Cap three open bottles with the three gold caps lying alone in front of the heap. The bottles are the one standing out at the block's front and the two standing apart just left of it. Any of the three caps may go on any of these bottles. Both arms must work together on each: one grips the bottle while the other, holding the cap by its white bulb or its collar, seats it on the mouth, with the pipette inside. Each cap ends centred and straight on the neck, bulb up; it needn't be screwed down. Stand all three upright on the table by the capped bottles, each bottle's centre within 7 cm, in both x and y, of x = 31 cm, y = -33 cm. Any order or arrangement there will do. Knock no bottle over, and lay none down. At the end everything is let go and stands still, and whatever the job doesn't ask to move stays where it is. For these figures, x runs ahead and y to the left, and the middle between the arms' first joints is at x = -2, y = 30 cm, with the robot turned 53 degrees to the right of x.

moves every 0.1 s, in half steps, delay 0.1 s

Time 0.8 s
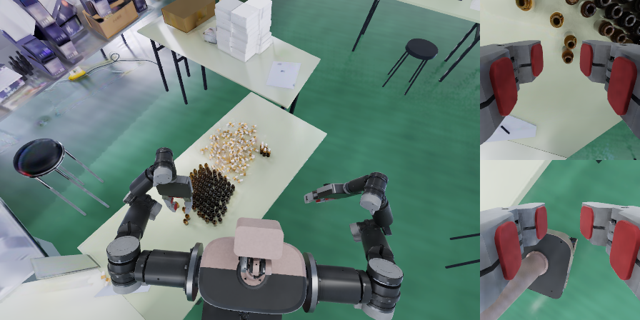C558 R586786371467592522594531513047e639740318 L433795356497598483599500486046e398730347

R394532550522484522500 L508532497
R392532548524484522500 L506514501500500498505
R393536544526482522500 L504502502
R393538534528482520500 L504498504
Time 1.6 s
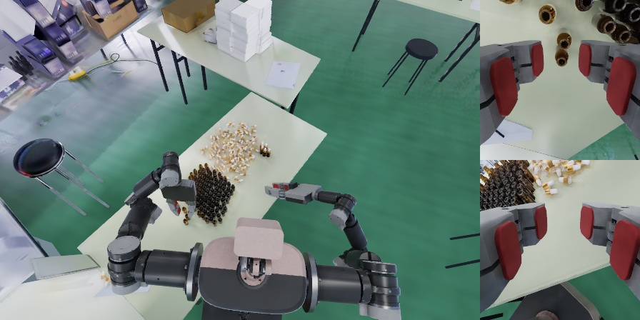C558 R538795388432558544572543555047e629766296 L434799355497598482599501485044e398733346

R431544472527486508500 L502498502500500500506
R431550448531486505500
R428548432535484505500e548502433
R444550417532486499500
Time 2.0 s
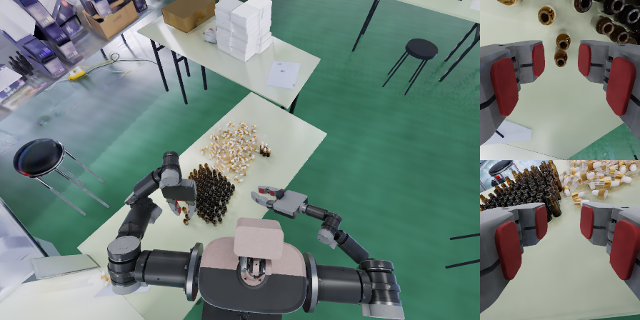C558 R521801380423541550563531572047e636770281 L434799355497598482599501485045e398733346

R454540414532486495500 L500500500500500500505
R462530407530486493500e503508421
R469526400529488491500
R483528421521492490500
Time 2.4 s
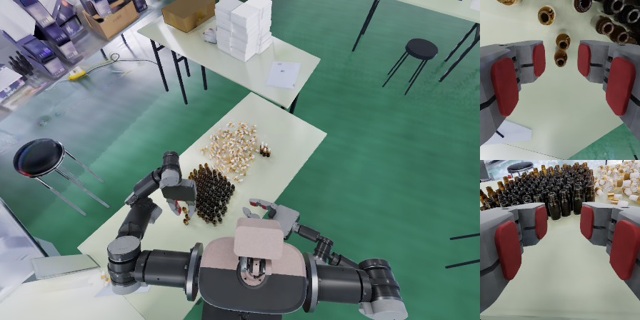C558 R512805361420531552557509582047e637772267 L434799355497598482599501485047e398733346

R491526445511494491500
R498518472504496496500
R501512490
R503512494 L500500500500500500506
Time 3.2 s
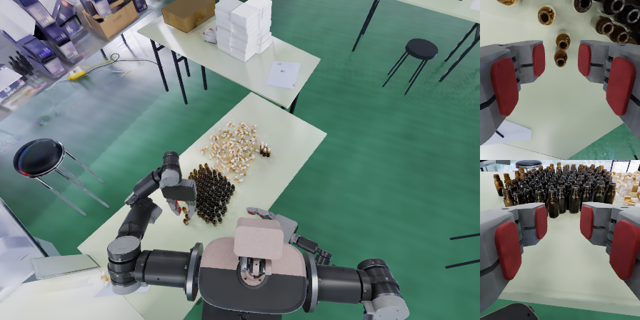C558 R511807355420530551554503584047e637772259 L435799355497598482599501485051e398733346

R502504498
hold
L500500500500500500505
hold
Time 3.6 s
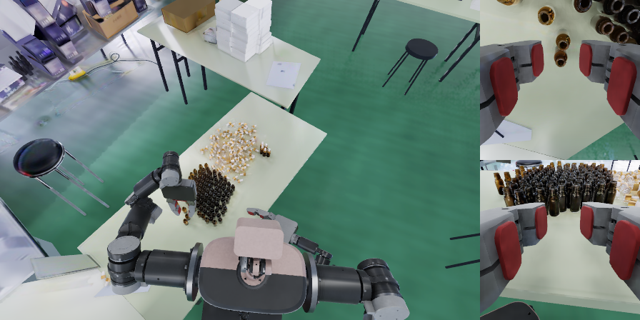C558 R511807354420531551554503584048e637772259 L435799355497598482599501485051e398733346

hold
hold
L500500500500500500506
hold
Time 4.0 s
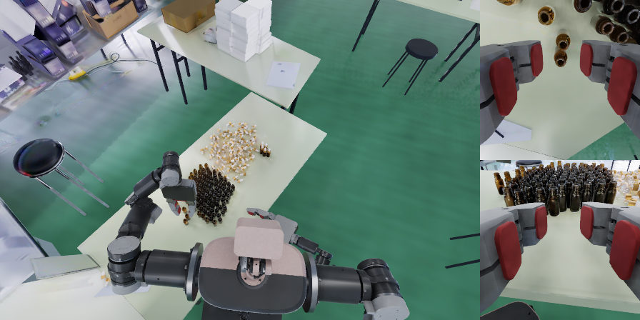C558 R511807354420531551554503584048e637772259 L435799355497598482599501485050e398733346

hold
hold
L500500500500500500505
hold
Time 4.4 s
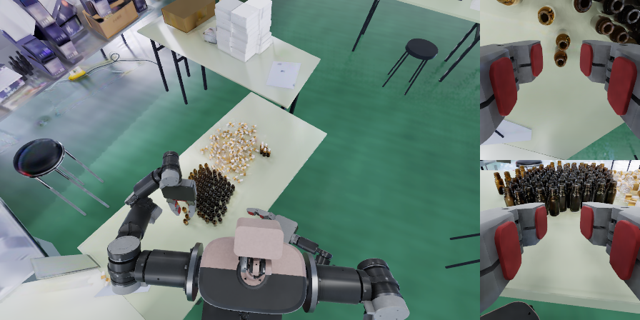C558 R511807354420531551554503584048e637772259 L435799355497598482599501485049e398733346

hold
L500500498500500500505
hold
hold
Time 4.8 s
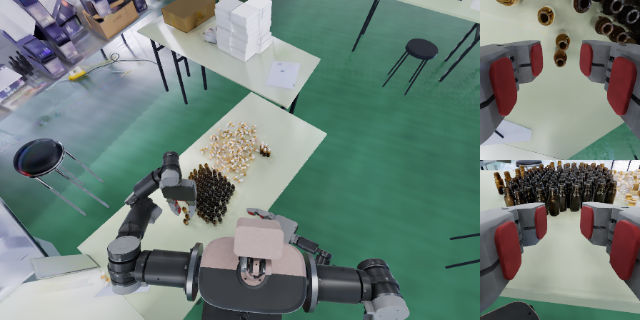C558 R511807354420531551554503584048e637772259 L435799355497598482599500485046e398733346

hold
L500500500500500500505
hold
hold
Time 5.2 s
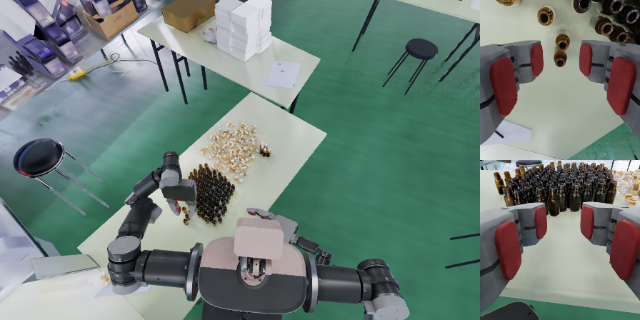C558 R511807354420531551554503584048e637772259 L435799355497598482599500485044e398733346

hold
L500500500500500500505
hold
hold
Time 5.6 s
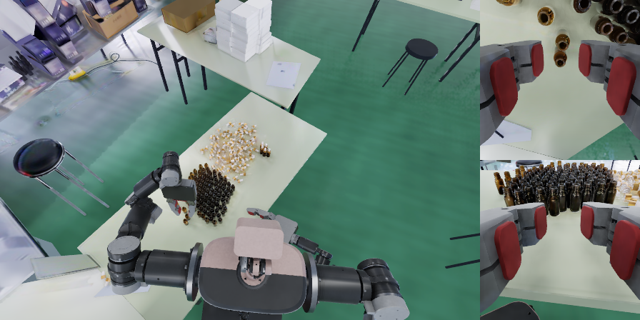C558 R511807354420531551554503584048e637772259 L435799355497598482599500485044e398733346

L500500500500500500506
hold
hold
hold
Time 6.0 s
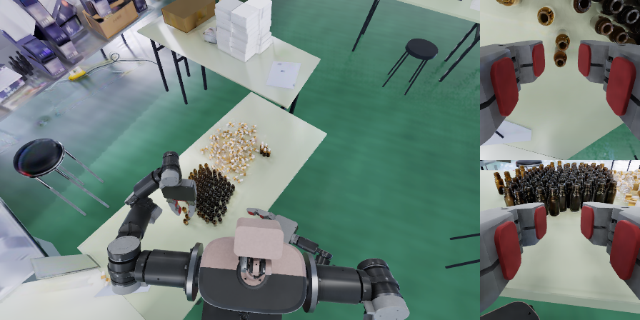C558 R511807354420531551554503584048e637772259 L435799355497598482599500485046e398733346

L500500500500500500505
L502512502500500500483
L502524502500500500484
L502536500500500500507
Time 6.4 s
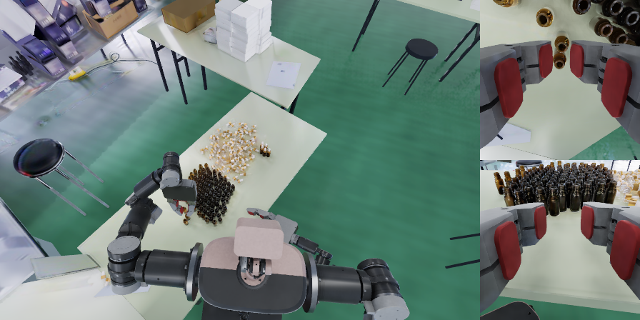C558 R511807354420531551554503584048e637772259 L435801356497598482599500485034e398734345

L502546500
L500540498
L500528498
L500514500500500500507
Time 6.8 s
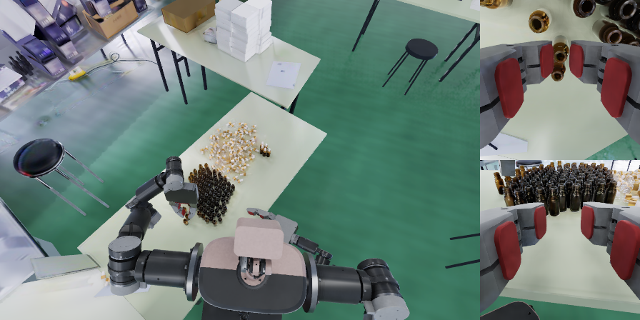C558 R511807354420531551554503584048e637772259 L436809356497598483599500486034e397738343

L498504500
hold
hold
L500500500500500500507
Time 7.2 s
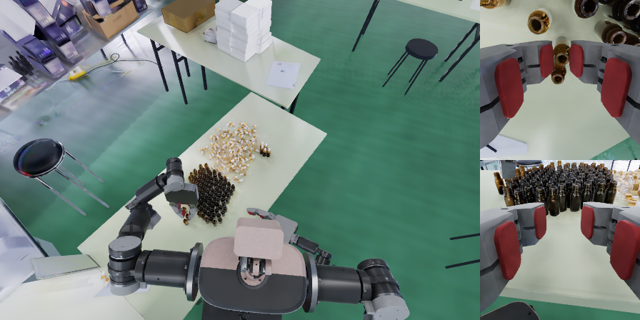C558 R511807354420531551554503584048e637772259 L435810356497598482599500486034e397739343

hold
hold
hold
L500500500500500500506
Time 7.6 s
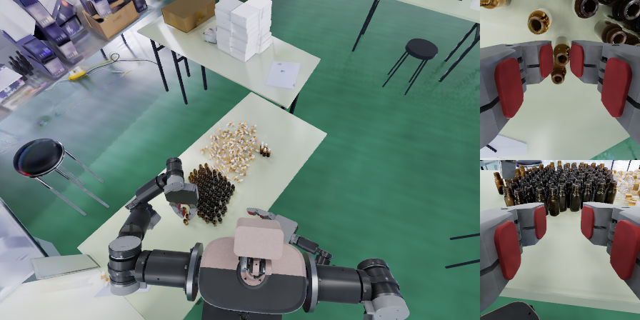C558 R511807354420531551554503584047e637772259 L435810356497598482599500486034e397739343

hold
hold
L500500500500500500505
L500500500500500500506
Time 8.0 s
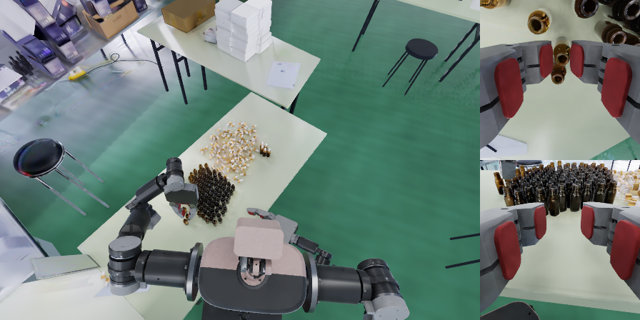C558 R511807354420531551554503584047e637772259 L435810356497598482599500486034e397739343

hold
hold
L500500500500500500505
L500500500500500500507
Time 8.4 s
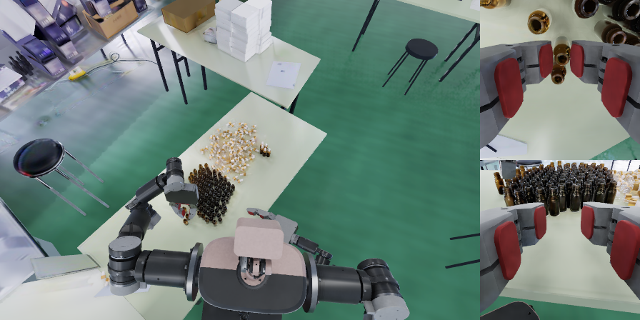C558 R511807354420531551554503584047e637772259 L435810356497598482599500486034e397739343

hold
hold
L500500500500500500505
L500500500500500500505
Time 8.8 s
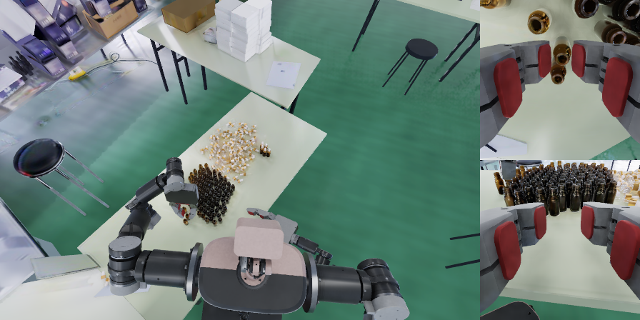C558 R511807354420531551554503584047e637772259 L435810356497598482599500486034e397739343

hold
hold
L500500500500500500506
L500500500500500500506
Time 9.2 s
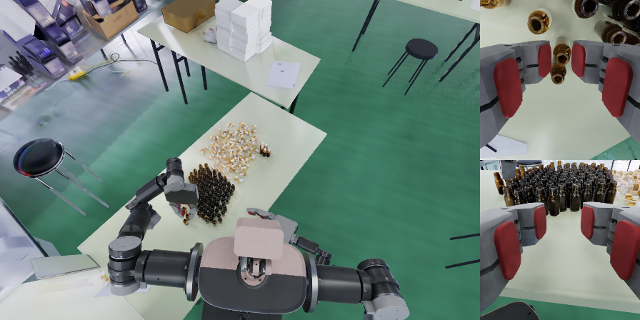C558 R511807354420531551554503584047e637772259 L435810356497598482599500486034e397739343

hold
hold
L500500500500500500505
hold
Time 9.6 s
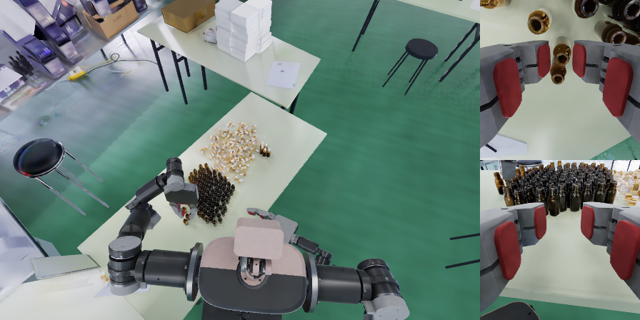C558 R511807354420531551554503584046e637772259 L435810356497598482599500486034e397739343

hold
hold
L500500500500500500506
hold
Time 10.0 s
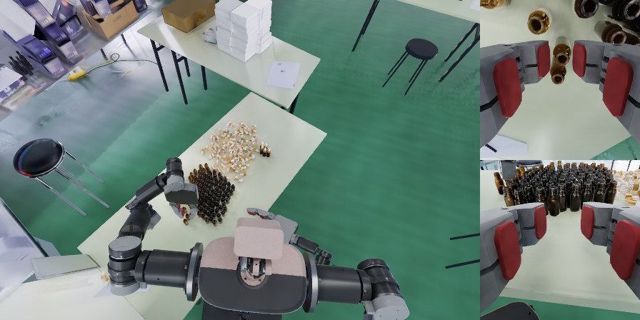C558 R511807354420531551554503584046e637772259 L435810356497598482599500486034e397739343

hold
hold
L500500500500500500507
hold
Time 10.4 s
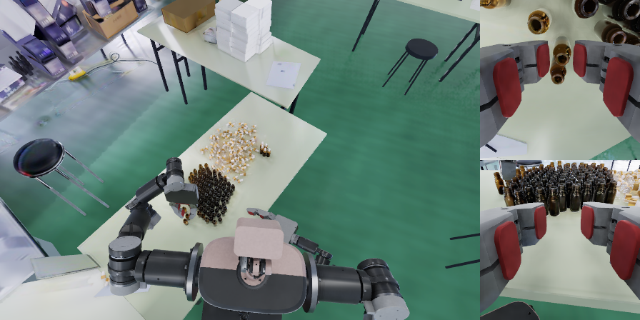C558 R511807354420531551554503584046e637772259 L435810356497598482599500486034e397739343

hold
hold
L500500500500500500507
hold
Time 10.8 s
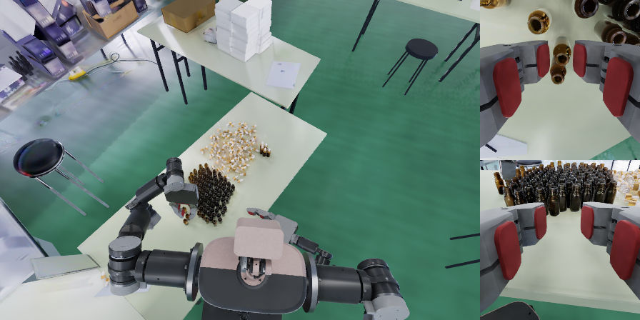C558 R511807354420531551554503584046e637772259 L435810356497598482599500486033e397739343

hold
L500500500500500500488
L500502500500500500493
hold
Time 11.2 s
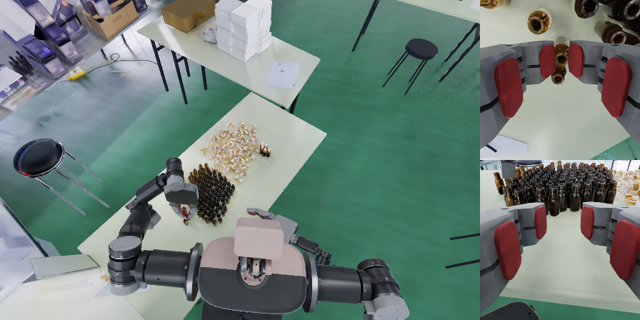C558 R511807354420531551554503584046e637772259 L435810356497598482599500486011e397739343

L500500500500500500506
hold
hold
hold
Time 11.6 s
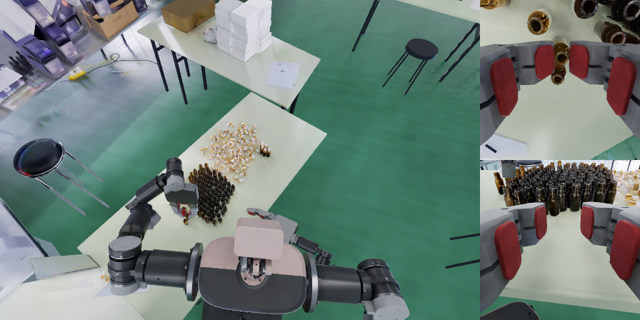C558 R511807354420531551554503584046e637772259 L436810356497598483599500486016e397739343

hold
hold
hold
hold
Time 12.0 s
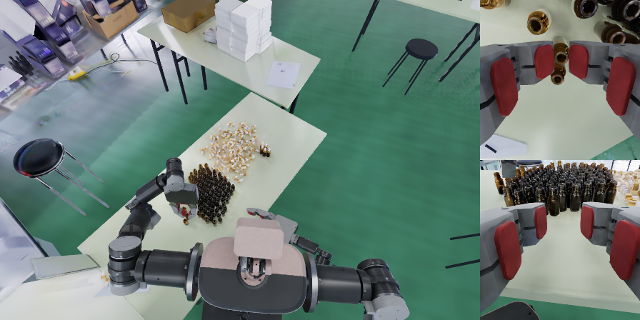C558 R511807354420531551554503584046e637772259 L436810356497598483599500486016e397739343

L500484500
L500468500
L504440502500498500500
L508418501500496500500
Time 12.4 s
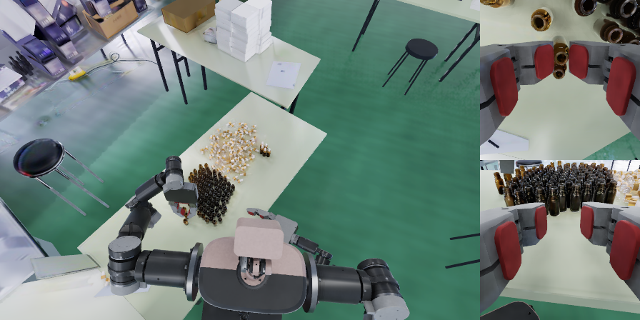C558 R511807354420531551554503584046e637772259 L435803355497598482599501486016e399735345

L541430506502482498500
L569448510502466498500
L597472509500454500500
L617492512500444500500
